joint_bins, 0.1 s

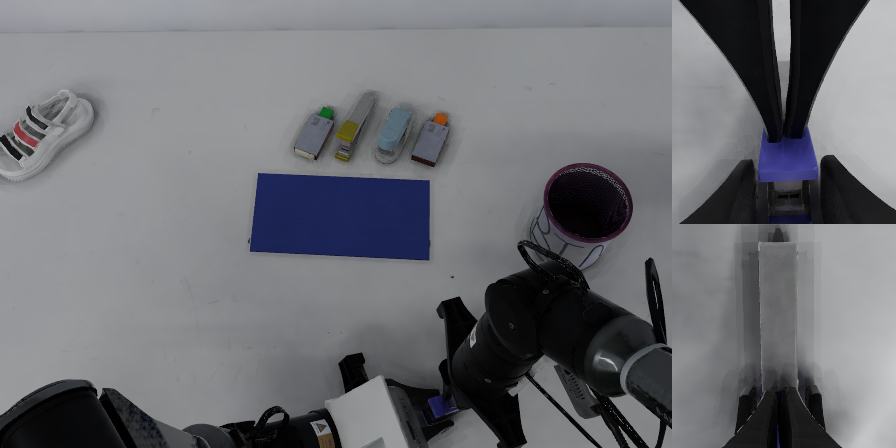R joints 33 95 -51 13 49 94, 214 -112 47, -6 16 -99, -94 -34 0, 0. L joints -56 116 -36 17 -51 -7, 205 -88 16, 31 -84 -46, -94 -34 0, 26. Camera 1 8 868, 44 0 -90, -1 -100 0

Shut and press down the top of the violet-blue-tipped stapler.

128 129 129 128 126 128 0 128 128 128 128 128 128 73
